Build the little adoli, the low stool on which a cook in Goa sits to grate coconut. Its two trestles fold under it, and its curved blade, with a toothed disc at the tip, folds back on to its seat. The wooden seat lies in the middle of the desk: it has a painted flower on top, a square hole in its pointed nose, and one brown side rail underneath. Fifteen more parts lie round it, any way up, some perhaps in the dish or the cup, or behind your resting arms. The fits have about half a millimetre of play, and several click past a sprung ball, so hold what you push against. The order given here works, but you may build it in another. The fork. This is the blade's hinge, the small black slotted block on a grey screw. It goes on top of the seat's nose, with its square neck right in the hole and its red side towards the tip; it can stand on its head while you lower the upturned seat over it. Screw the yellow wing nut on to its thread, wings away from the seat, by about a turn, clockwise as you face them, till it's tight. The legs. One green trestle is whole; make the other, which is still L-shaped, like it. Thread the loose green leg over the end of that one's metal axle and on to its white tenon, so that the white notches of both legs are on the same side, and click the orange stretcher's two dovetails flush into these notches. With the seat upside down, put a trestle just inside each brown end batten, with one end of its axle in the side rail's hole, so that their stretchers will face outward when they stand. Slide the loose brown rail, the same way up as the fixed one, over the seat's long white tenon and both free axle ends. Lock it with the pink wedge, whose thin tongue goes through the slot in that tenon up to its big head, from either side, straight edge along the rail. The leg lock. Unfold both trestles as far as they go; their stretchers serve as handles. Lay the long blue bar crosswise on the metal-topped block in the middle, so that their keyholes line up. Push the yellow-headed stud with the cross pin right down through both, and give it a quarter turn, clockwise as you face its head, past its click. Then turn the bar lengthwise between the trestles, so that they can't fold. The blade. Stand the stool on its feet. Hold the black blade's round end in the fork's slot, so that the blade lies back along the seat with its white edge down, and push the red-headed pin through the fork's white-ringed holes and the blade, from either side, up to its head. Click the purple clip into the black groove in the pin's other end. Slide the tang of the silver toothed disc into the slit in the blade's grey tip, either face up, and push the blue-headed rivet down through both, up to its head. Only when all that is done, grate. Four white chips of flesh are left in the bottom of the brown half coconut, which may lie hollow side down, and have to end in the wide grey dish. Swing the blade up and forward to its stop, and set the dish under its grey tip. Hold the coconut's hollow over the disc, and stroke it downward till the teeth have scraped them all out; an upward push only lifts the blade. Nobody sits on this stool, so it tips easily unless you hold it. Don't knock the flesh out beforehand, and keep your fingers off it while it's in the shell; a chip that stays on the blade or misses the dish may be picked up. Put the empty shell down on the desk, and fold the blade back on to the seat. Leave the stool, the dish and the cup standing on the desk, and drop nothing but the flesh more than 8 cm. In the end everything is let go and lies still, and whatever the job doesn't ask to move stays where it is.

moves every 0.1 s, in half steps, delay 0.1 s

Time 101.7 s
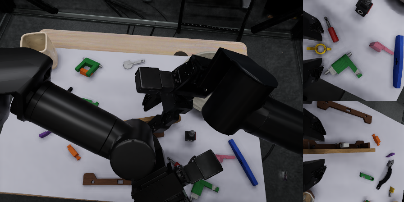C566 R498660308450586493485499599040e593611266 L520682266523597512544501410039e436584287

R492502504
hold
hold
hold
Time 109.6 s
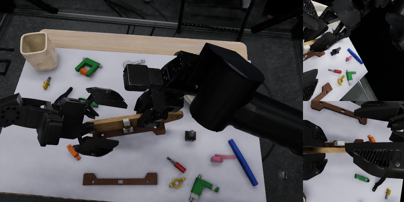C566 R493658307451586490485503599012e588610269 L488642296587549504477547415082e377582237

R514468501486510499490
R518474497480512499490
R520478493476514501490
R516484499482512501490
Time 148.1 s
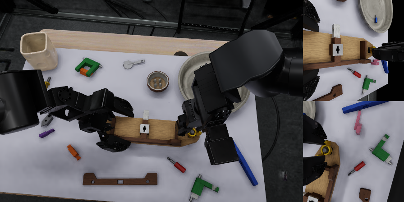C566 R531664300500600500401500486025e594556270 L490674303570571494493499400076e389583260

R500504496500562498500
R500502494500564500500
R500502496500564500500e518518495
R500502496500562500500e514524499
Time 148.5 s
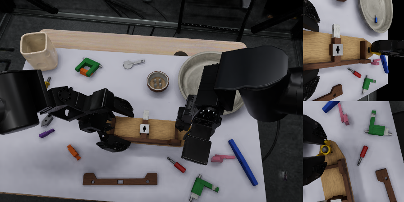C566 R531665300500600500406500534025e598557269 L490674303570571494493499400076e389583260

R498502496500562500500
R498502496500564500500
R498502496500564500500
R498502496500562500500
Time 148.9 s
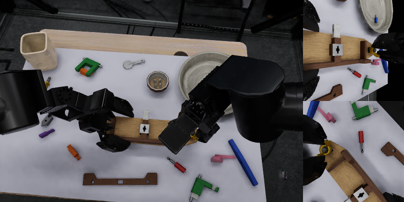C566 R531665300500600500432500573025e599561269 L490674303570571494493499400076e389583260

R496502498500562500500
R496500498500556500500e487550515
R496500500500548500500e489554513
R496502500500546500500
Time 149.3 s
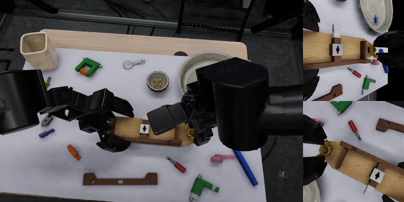C566 R531665300501600500473500596025e596570272 L490674302570571494492499400076e389583260

R496502500500546500500
R494502500500540502500
R494502500500532502500
R496502498500530502500e482498507
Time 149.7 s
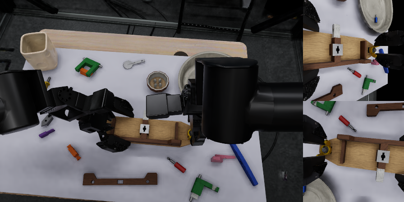C566 R531666299501600500501500600025e593578275 L490674302570571494492499400076e389583260

R496498502500532502500
R499494514502534500500
R501496514502532500500
R503498510502532500500
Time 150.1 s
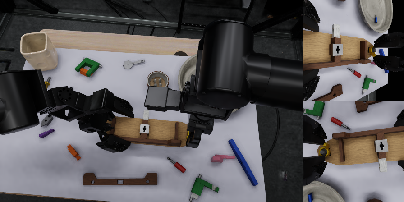C566 R530666299500600499520501598025e590577276 L490674302570571494492499400076e389583260

R504500506500532500500e494472502
R502502506500532498500e494454500
R509500510502530496500
R510502508500530498500
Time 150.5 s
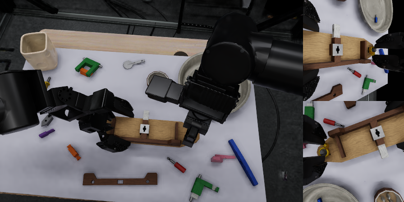C566 R530665299499600499542501591025e589573276 L490674302570571494492499400076e389583260

R508502506500532498500e500464496
R508502506502518498500e498470496
R510502506502504496500
hold
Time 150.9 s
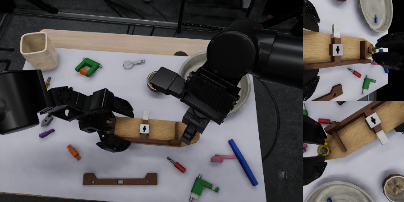C566 R531665300500600500556500583025e589567275 L490674302570571494492499400076e389583260

hold
hold
hold
R500500500500514500500
R500500500500526500500
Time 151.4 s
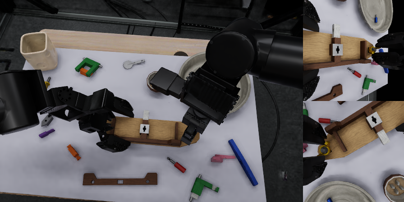C566 R530666299500600499557500582025e589567275 L490674302570571494492499400076e389583260

R506502506502530500500
R506502504502530500500
R506502502500536498500
R504502502500544498500
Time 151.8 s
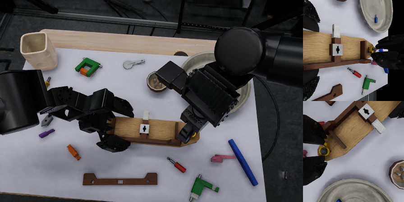C566 R530665299500600499576501564025e591565274 L490674302570571494493499400076e389583260

R506502502502546498500
R506504500502546498500
R504504498500554500500
R504502498500560500500
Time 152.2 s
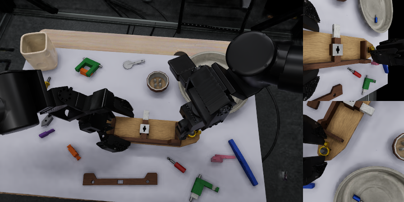C566 R530666300500600500595500532025e596565272 L490674302570571494493499400076e389583260

R504502498500564498500e543532482
R504502498500564498500e543546482
R496504494500564502500
R498504496500562502500
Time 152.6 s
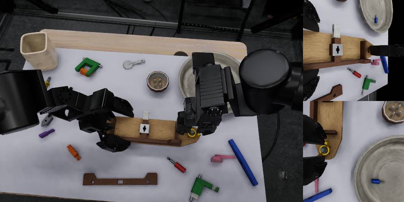C566 R531666300501600500600499491025e602570269 L490674303570571494493499400076e389583260

R500502496500562500500e525552487
R500502496500564500500e521566489
R496502494500564502500
R498502496500564500500
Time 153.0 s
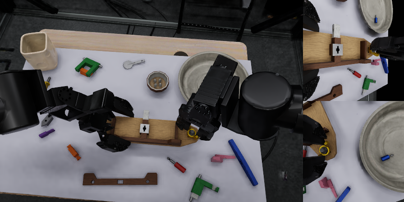C566 R531666300501600500585499447025e606579267 L490674303570571494493499400076e389583260

R498502496500564500500e490556503
R496502496500566500500e484562505
R496502494498558502500
R498504496498548502500
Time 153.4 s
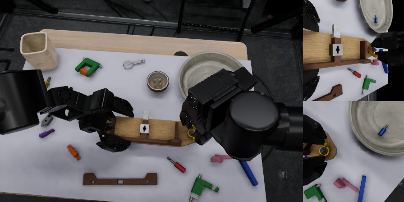C566 R531666300501600500547499412025e603589268 L490674303570571494493499400076e389583260

R498502496500546500500e476542507
R498502498500546500500e472544507
R494504492498526502500
R498502498500506502500
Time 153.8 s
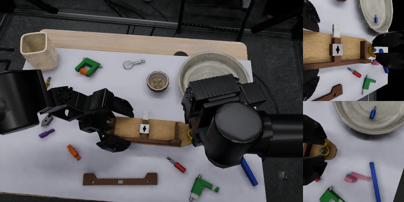C566 R531666300501600500522499402025e599595269 L490674302570571494492499400076e389583260

hold
hold
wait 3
R500480500
R500460498
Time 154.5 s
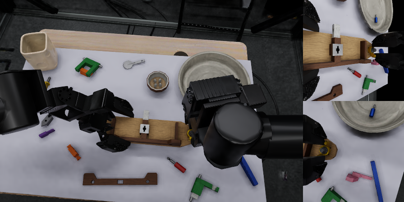C566 R531666299500600499521499402025e599595269 L490674302570571494492499400076e389583260

R500466502
R500488502
hold
hold
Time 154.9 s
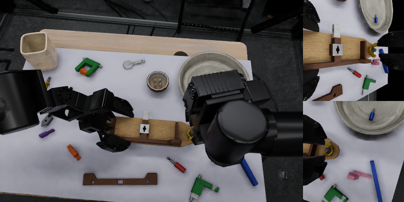C566 R531662300500600500521500402025e600592269 L490674302570571494492499400076e389583260

R500500498498480500500
R500500498498462500500
R504500500500440498500
R504500500500424498500
R504500502500420500500
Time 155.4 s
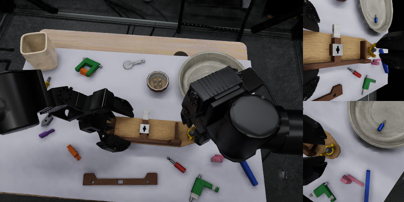C566 R530662299501600499553499415025e604591267 L490674302570571494492499400076e389583260

R504498504500420500500e523494483
R506500504500420500500e512494491
R504500504500420500500
R504500506500420500500
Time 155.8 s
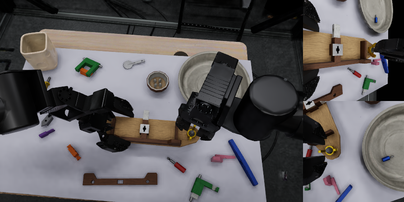C566 R531662299500600500595500468025e608588265 L490674302570571494492499400076e389583260

R504498506500420500500
R504500508500420500500
R504500508500420500500
R504500506500436500500e463464526
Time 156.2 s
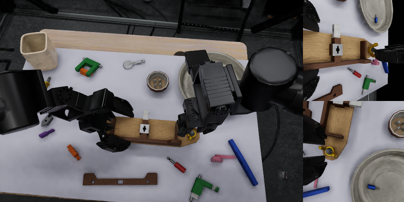C566 R531662299500600499598500521025e604585268 L490674302570571494492499400076e389583260

R504498506502452498500e467460522
R508498508502462496500
R502500504500468498500
R502500504500472500500
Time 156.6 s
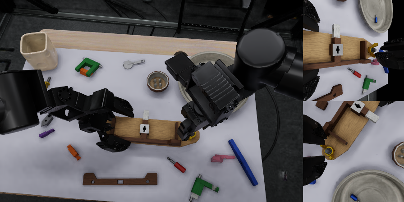C566 R531662299500600500585500553025e598580272 L490674302570571494492499400076e389583260

R498498504500470502500e481488511
R498498502500470500500e479490511
R502496504502472498500
R500498504500472500500
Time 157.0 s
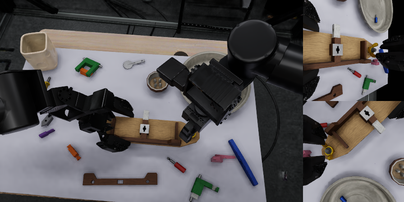C566 R531662299501600500569499572025e594580274 L490674302570571494492499400076e389583260

R498500500500470502500
R496500500500470502500
R494500500498472502500e482502507
R494498500498472500500e486468507
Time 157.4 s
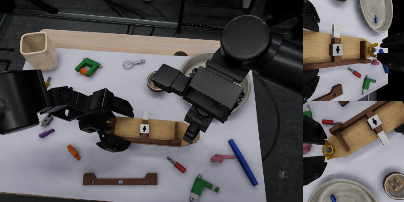C566 R531662299500600499552501585025e591581275 L490674302570571494492499400076e389583260

R498494502502470500500
R500494500502468500500
R498496496500468500500
R498494498502468500500
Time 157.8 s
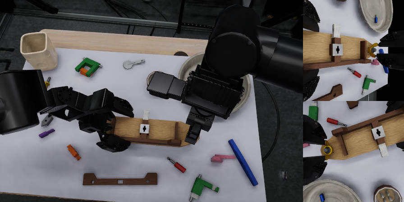C566 R531662300500600500532501595025e589575276 L490674302570571494492499400076e389583260

R500498496500468500500
R498498496500470500500e506462494
R496498494500470500500e504442492
R506498500502468498500
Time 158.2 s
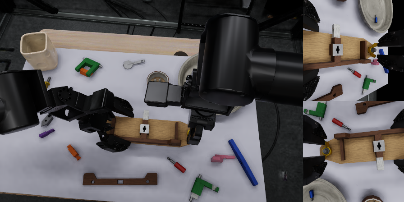C566 R530662300499600499514501599025e590571275 L490674302570571494492499400076e389583260

R508500498500470498500
R506500496500464498500
R504500498500456498500e505452486
R506500496500454498500e507456484
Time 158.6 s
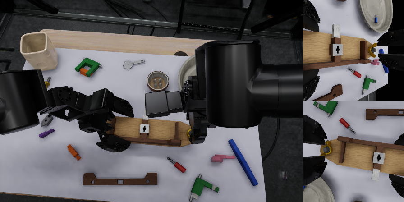C566 R530661300499600499483500599025e592561273 L490674302570571494493499400076e389583260

R508502498500454498500
R506502496500474498500
R506502496500494498500
hold
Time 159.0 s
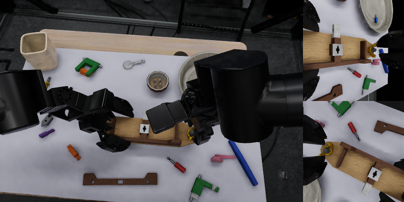C566 R531662299500600500464500593025e593556271 L490674302570571494493499400076e389583260

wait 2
R500508500
R500514500
R500516500
R500516502
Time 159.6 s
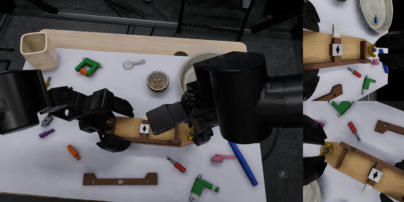C566 R531663299500600500464500593025e593557271 L490674302570571494493499400076e389583260

R500516502
R500516500
R500512500
R500506500
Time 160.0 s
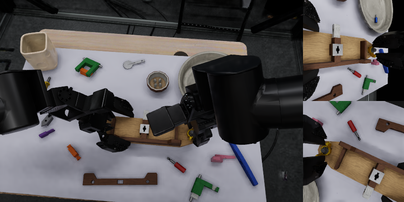C566 R531666299500600500464500593025e592558272 L490674302570571494493499400076e389583260

hold
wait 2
R500502502500520500500
R500500502500538500500
R496498502500542500500
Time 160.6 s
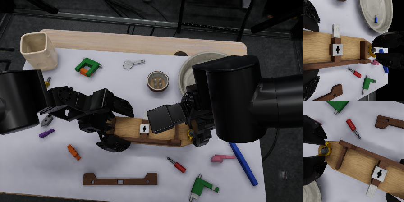C566 R531667299501600500478500597025e592562273 L490674302570571494493499400076e389583260

R496498502500542500500
R496500502500536502500
R496500502500532502500
R498498500500530500500
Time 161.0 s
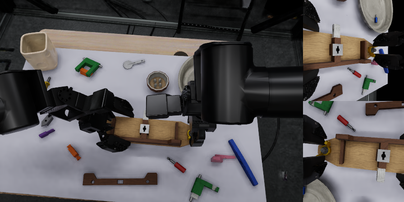C566 R531667300501600500502500600025e590568275 L490674302570571494493499400076e389583260

R496498502500528500500e490506505
R494498502500528502500e490492503
R501496510502530500500
R502498506500530500500
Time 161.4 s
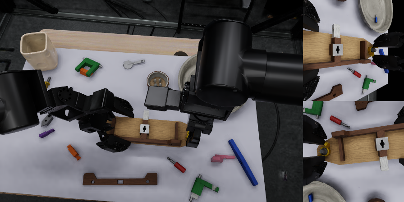C566 R531666299500600500525500597025e589570276 L490674302570571494492499400076e389583260

R500500502500528500500
R500500504500528500500e492464498
R502500504500530500500e492454498
R508498508502530498500
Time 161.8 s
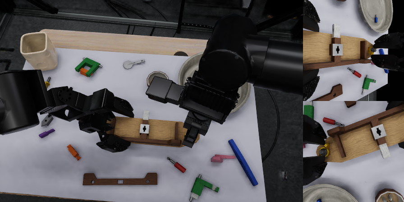C566 R530667299499600499542501591025e588568276 L490674302570571494492499400076e389583260

R508500506502530498500
R504500504502530498500
R504500504500528498500
R506500504500528500500
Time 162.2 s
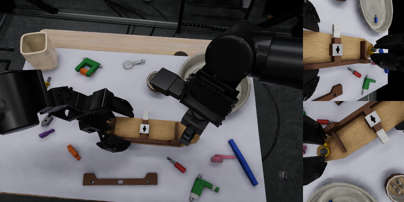C566 R530667299500600500561500579025e588564275 L490674302570571494492499400076e389583260

R504498504502530500500
R504498502502530498500
R502500500500528498500
R504500500500528500500
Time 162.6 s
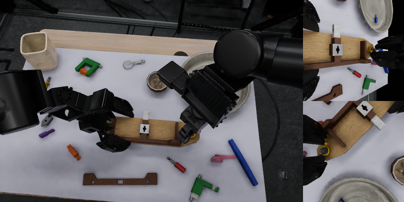C566 R531666300500600500576500564025e590562274 L490674302570571494492499400076e389583260

R504500500500530500500
R502500500500530500500
R500500500500528500500
R502498500500528500500
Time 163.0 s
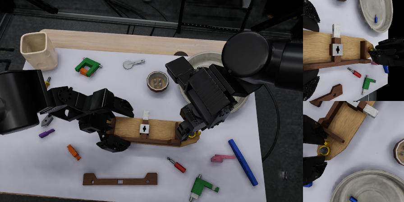C566 R531667300500600500589500546025e592562273 L490674302570571494493499400076e389583260

R502498500500530500500
R502498500500530500500
R502498500502528500500e526518491
R500500500500500500500
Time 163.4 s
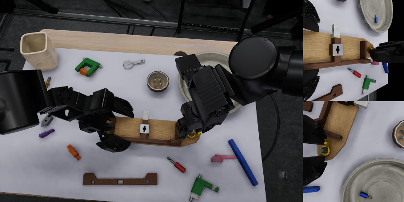C566 R531666300501600500597499524025e595562272 L490674302570571494492499400076e389583260

R500500500500500500500
R500498502500506500500
hold
hold
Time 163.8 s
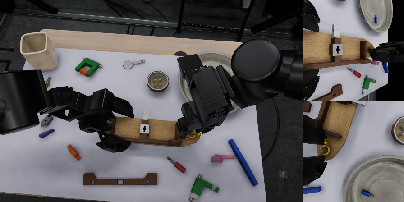C566 R531667300501600500597499525025e596564271 L490674302570571494492499400076e389583260

hold
R500498500500486500500
R500498500500468500500
R498476500500478500500
R498456502
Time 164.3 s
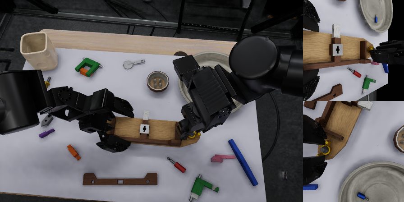C566 R531666299501600500593499536025e595563272 L490674302570571494492499400076e389583260

R498446504e510484491
R500448502e510486491
R496470500
R498490502
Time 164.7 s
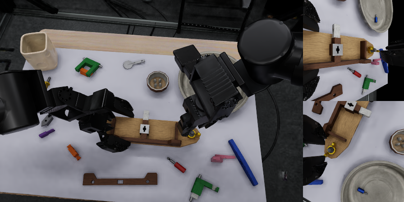C566 R531657300501600500593500537025e596560270 L490674302570571494492499400076e389583260

hold
hold
L500504500500500496490
L498508500
L498510498498500494490
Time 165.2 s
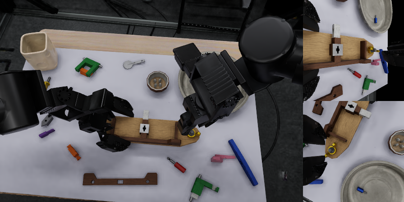C566 R531656300500600500593500537025e596560270 L490675303571571495493500400076e389584259

L500508496498500494490
L498508496498500494490
L500506496
L500506496500500496490
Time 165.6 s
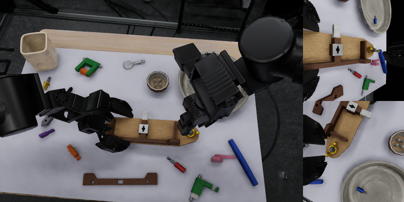C566 R531656300501600500593500537025e596560270 L489676303573568494493499400076e389585259

L500506496500500494490
L498508496
L500508496498502494490
L500508498498502494490
